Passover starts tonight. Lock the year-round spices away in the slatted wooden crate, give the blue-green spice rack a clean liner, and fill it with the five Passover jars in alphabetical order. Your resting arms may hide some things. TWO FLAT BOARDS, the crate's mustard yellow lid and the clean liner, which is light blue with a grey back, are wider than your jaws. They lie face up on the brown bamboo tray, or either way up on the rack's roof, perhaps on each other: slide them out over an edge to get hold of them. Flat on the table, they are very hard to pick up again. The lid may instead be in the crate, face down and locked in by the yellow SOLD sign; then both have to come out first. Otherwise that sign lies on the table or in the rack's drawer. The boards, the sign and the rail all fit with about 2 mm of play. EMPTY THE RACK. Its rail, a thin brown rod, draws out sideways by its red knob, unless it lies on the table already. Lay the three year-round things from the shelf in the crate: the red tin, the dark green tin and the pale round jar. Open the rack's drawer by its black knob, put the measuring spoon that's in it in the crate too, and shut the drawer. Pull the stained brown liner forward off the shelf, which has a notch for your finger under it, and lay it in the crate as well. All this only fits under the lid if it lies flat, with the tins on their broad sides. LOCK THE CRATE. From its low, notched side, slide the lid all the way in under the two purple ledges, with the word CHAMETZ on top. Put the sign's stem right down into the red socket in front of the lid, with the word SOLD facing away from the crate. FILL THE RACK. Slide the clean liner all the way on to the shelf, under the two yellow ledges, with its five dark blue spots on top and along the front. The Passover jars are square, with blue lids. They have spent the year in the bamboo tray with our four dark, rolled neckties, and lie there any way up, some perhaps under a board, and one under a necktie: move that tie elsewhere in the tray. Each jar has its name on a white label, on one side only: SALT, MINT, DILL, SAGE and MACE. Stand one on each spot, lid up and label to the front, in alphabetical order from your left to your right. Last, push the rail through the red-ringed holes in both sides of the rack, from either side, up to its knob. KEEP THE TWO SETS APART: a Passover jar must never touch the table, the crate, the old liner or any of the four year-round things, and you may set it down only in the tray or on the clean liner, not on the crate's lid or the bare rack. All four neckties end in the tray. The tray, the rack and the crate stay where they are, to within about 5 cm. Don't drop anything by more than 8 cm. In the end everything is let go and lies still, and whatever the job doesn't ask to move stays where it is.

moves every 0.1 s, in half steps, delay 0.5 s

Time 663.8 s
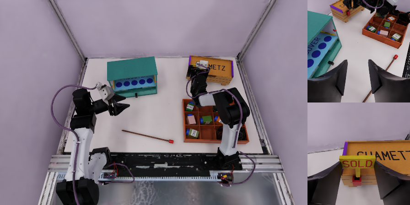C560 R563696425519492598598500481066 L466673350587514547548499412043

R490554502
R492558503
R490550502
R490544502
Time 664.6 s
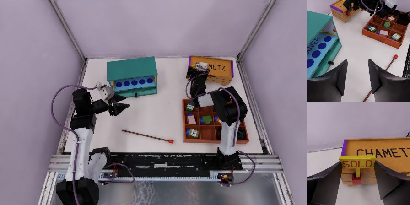C560 R563700425519491598598500481066 L466673350587514547548499412043

R492548503495498497490
R493546501493500496490
R493546501493498496490
R493546501493500496490
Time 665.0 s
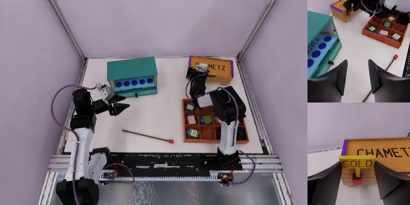C560 R563701426519489598598501481066 L466673350587514547548499412043

R493546501493498496490
R493544501493498496490
R496534500493498496490
R498506499
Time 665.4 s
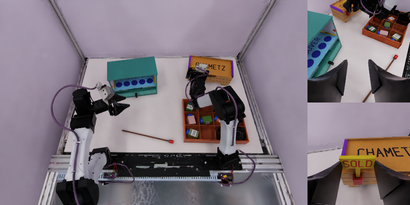C560 R563701426519489598598502481066 L466673350587514547548499412043

R498508499
R498508499
R498506499496500498514
R498506499496500498514
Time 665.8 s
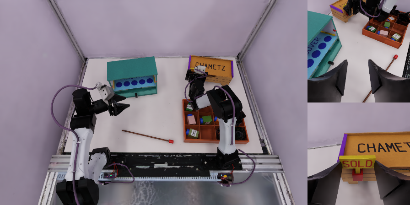C560 R562706426519490598598501481066 L466673350587514547548499412043

R498506499496500498514
hold
hold
R500494500
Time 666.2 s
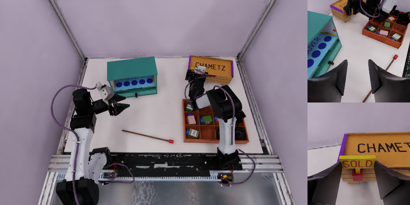C560 R562706426519490598598501481066 L466673350587514547548499412043

R500494500
R496488487
R491486473
R492480464
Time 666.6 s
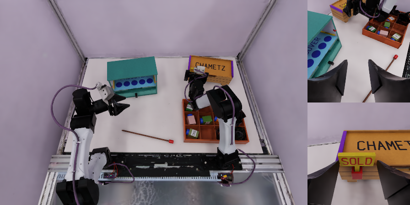C560 R562708426518492598598499481079 L466673350587514547548499412043

R489460460507500504500
R493426449508506511500
R499400436507512517500
R503402447509512518500
R511432449498520526500
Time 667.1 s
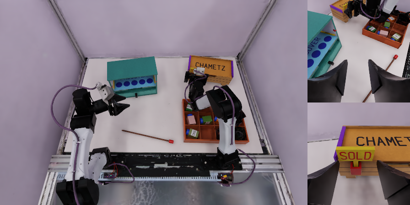C560 R562713422518497598598496482079 L466673350587514547548499412043

R519478449486526531500
R525514439471532534475
R529518432469536538475
R528514429468538540481
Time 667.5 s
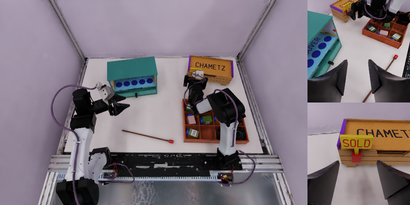C560 R560705414519497598598498481079 L466673350587514547548499412043

R531518426468540540500
R531520426466540539500
R531514428468542540500
R529508427469542538500
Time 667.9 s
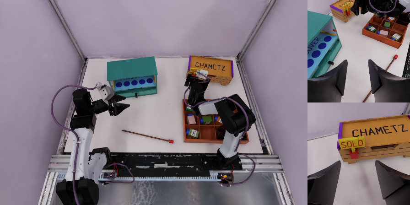C560 R562703407529509595595508470055 L466673350587514547548499412043

R531508424469542538500
R533508418470544536500
R534508416468544535500
R530506416469542538500
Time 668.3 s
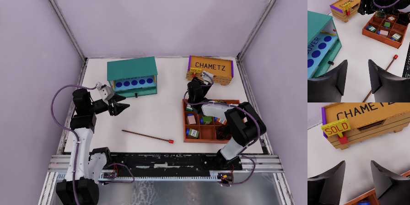C560 R565708397540531586587516454054 L466673350587514547548499412043

R527504417469540538500
R530502416469540538500
R530500416469542538500
R527498417471542539500
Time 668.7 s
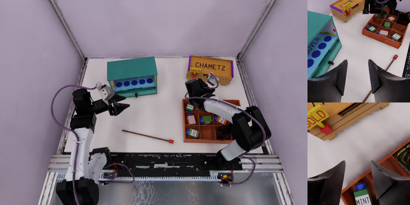C560 R568711387548551572574520436054 L466673350587514547548499412043

R523498417471540539500
R523498417471540539500
R519496420469540538500
R512488441478530529500
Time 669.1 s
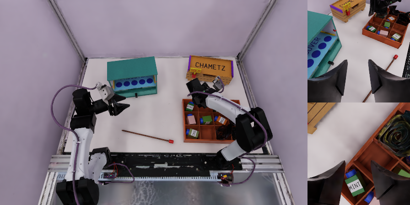C560 R571715377549569553560518422054 L466673350587514547548499412043

R508486446481528528500
R506486449483526525500
R509484453484526526500
R509484462488520519500
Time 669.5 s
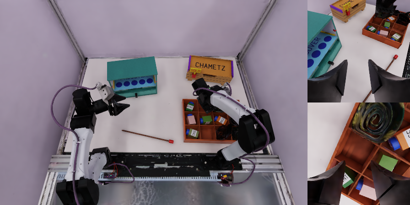C560 R574718366544584533542513410054 L466673350587514547548499412043

R507484465490518515500
R506484467491516513500
R509486466489516512500
R511488465489516512500
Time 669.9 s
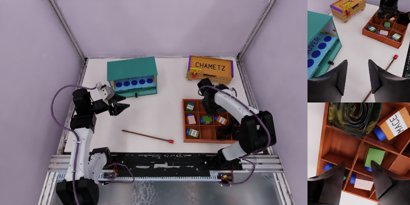C560 R575719359536591519530508405054 L466673350587514547548499412043

R509488464490516511500
R510490463488516510500
R509490464489514508500
R510490467490512506500
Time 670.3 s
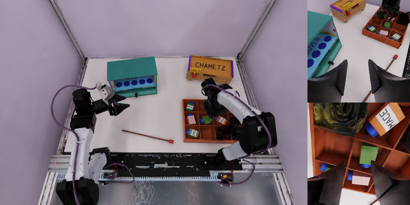C560 R576719357531594513525505403054 L466673350587514547548499412043

R508490472494510503500
R507490474495508502500
R507490477496508500500
R509490478496508500500
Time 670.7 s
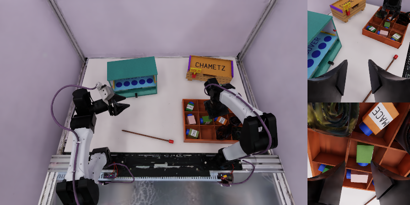C560 R576719354527596508520503402054 L466673350587514547548499412043

R507490481496506500500
R507494486
R502498492
hold
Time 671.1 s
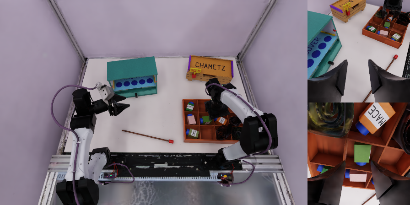C560 R576719353525596507519502402054 L466673350587514547548499412043

hold
hold
hold
R500500504
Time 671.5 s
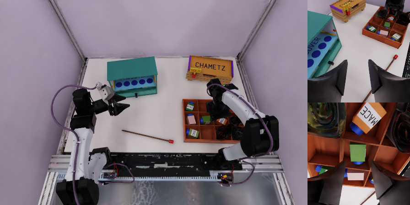C560 R577718351526597504516500401054 L466673350587514547548499412043

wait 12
R496510503
R493518501
R494528499
R494538495
R495544493
R494544495
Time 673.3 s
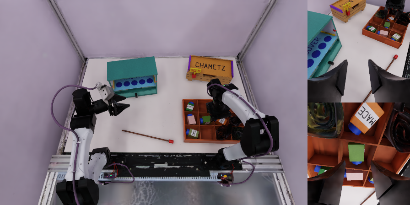C560 R577718351526597504516500401054 L466673350587514547548499412043

R495542497
R495538497
R495532497
R495530497
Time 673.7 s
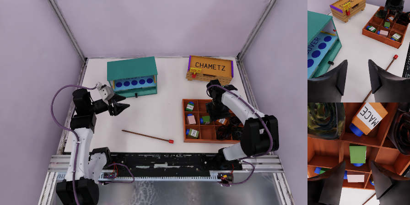C560 R577721351526597504516500401054 L466673350587514547548499412043

R495528497
R495530497
R495530497
R494526495
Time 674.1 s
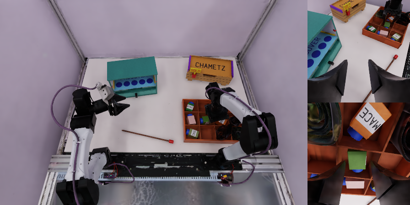C560 R577726351526597504515500401054 L466673350587514547548499412043

R495520493
R495514493
R495510493
R496510491
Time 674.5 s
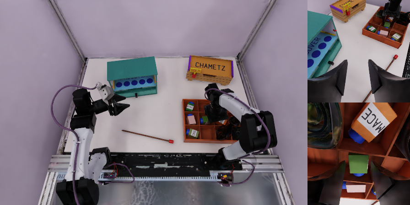C560 R577729352525597505515501401054 L466673350587514547548499412043

R496510491
R497510492
R498508495
R499504497
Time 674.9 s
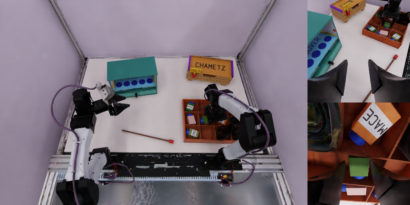C560 R577730352525597505515501401054 L466673350587514547548499412043

hold
hold
R501498498500500500460
R501498498500500500460
R501498498500500500460
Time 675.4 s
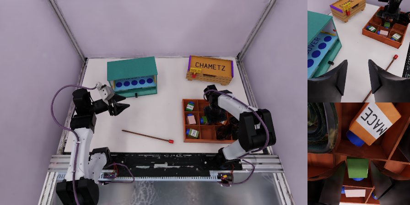C560 R577731351526597504515500401054 L466673350587514547548499412043

R500498500500500500463
R500498500500500500463
R500498500500500500463
hold
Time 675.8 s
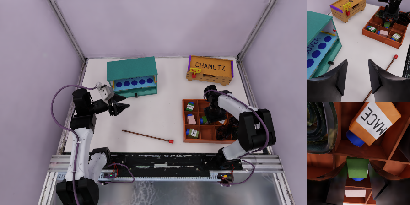C560 R577731351526597504515500401038 L466673350587514547548499412043

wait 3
R501490498 L510504503496496498512
R500482500 L520506506496492495512
R500468500 L537512512493482492509
R501452498 L550518517490474488500
R499432502 L562520528486462484500
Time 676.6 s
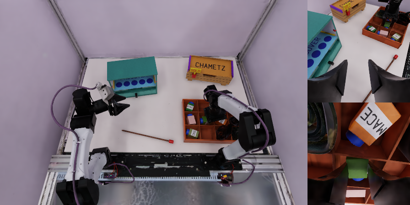C560 R577731351526597504515500401038 L466673350587514547548499412043

R499416506 L565516540485452481500
R498426504 L542508544489452483500
R494430503502502505490 L539506552490446481500
R489432503499504511490 L541506560489440478500
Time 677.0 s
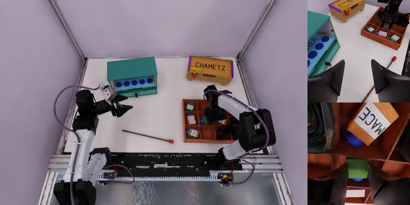C560 R577730350526597502515498401038 L471675349587514548549495413055

R488442505499504511490 L535506550490448481500
R470452518497506523490 L543510547489448478500
R458466525494508533490 L539508556490440477500
R461476523493508530490 L532496548496448478500
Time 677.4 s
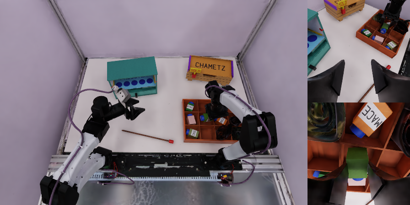C560 R577721352526597504515500401038 L483679350581515556558486420055

R455478531492510537490 L543496543495450475500
R448478531492510541490 L542488549497444471500
R455478531493510535490 L533478544499450472500
R449476537495510540490 L549474541498452470500
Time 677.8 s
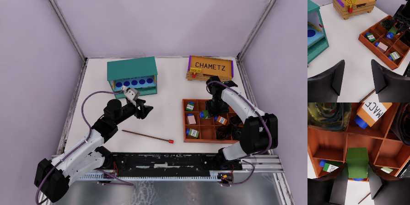C560 R573715354518598503514501401038 L492684354570517569571477433055

R445474537493510544490 L550458546501446464500
R454474532494510537490 L545450544502452465500
R451472538495512540490 L556466536500454466500
R444470539493512544490 L552474538496450464500
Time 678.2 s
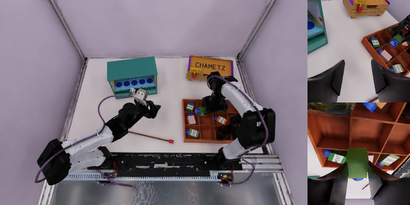C560 R566713359502600499511499401038 L502692356559522577580471447055

R453472534496510538490 L544470536499456468500
R448470540494510542490 L554480530494456468500
R443468540494512546490 L552484529491452469500
R452468540497512541490 L544482527494458472500
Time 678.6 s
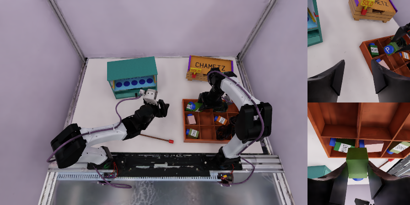C560 R560712363487599496507497400038 L511693359547522586585464463055

R452468540497512541490 L545496521491460478500
R455466540498510539490 L529508517491460482500
R454464546499510540490 L533504519491460482500
R460468542502510535490 L527504514494468486500
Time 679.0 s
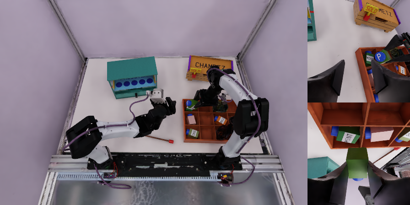C560 R553711367472596493504494400038 L520692364533521592586453480055

R465468538503510533490 L507504508496476491500
R467468537502508530490 L491500504499482497500
R468468535502508530490 L489496503501486498500
R470472536503506529490 L492492503503488499500
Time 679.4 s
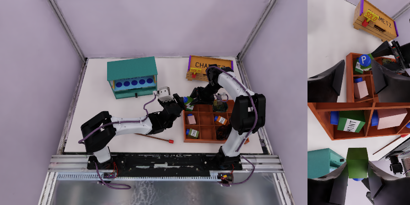C560 R547709370458590490501490401038 L530693367521523595583444495055

R472472533504506527490 L494490503504490497500
R473470531504506527490 L496490503504490497500
R473468531505506525490 L497492501503494499500
R475468530504504522490 L499494502
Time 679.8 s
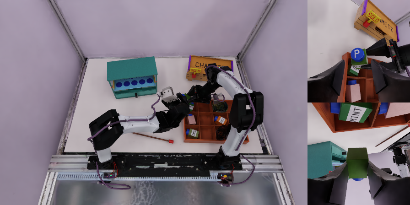C560 R544708373450586490499488401038 L531695367516525595582442502055

R479470527505504521490
R484472523505502516490
R485474519505502516490
R487476516504502513490
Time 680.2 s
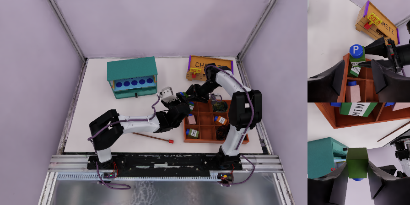C560 R541708374444582490498487401038 L531694368513524596581441504055

R489476517504502513490
R490478515505502512490
R494484512504500509490
R496492507
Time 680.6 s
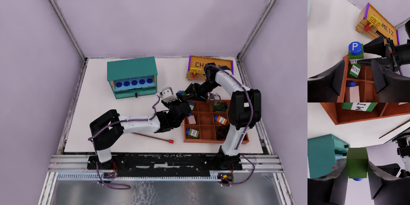C560 R540707376442581491497487401038 L531693368512524596581441504055

R501498503
hold
R504502500
R504502500
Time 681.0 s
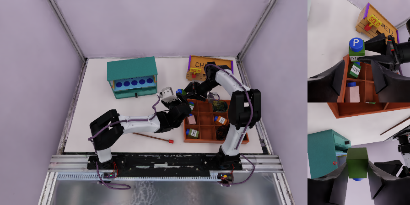C560 R538705377438578493497489401038 L531693368512524596581441505055

hold
hold
hold
hold
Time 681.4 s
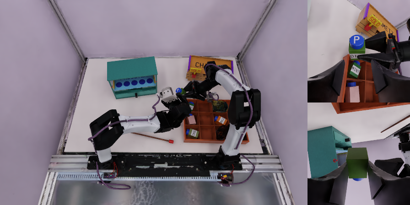C560 R538704378437577493497489401038 L531693368512524596581441505055

L503506511502500501500
L506512523
L508514533503500499500
L508510540
L505500534
L506492532505500496500
L506490528505500496500
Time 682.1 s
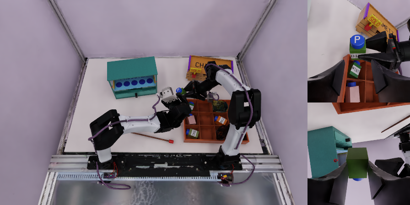C560 R538704378436577493497489401038 L531694368512524596581442504055

R498502495 L504490531503500495500
R495500493 L503490529504498493500
R494500490 L500490531504498493500
R495498488 L499490533504498493500
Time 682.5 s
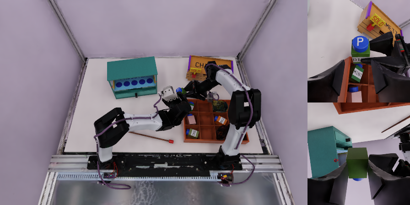C560 R539704379436577494497489401038 L532697372511524596582443505055

R493498487 L499490538504498493500
R494496486495498502490 L499490542504496493500
R491496482492498503490 L498490539504496493500
R490496479489498503490 L498488535505496491500
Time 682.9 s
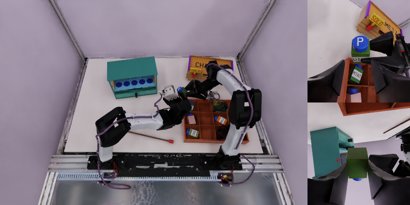C560 R540704380437578496496491400038 L533698373512524596583444504055

R488494476488498505490 L495488531505496491500
R487494473488498505490 L493486530505496491500
R487494473488498505490 L493486530505496491500
R487494473488498505490 L493486530505496491500
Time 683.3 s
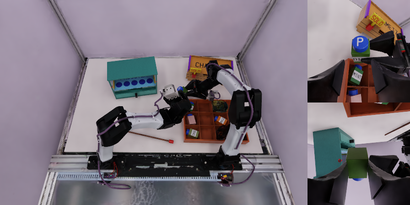C560 R541705382439579498495494400038 L534699375513525596583444503055

R485494472488498505490 L494486529505496491500
R486494470487498504490 L494486529505494491500
R486494470487496504490 L494486529505494491500
R486494470488496505490 L490482511505496491500
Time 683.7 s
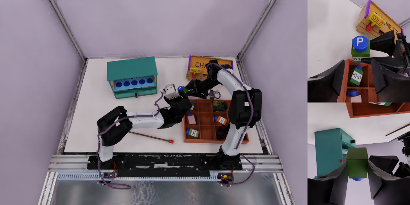C560 R541705382439579499495495400038 L534699375513525596583445503055

R486494470488496505490 L488476494505496491500
R486494470487496507490 L484470478505496491500
R486494470487496507490 L481466463505496491500
R485494472488496505490 L473460466505494491500
R488494480493498505490 L469456473505494491500
R494496495 L473466500504494493500
L476476519504492493500
R504502505 L482484531504492493500
R504502505 L487488538504494493500
R504502505 L486488540504494493500
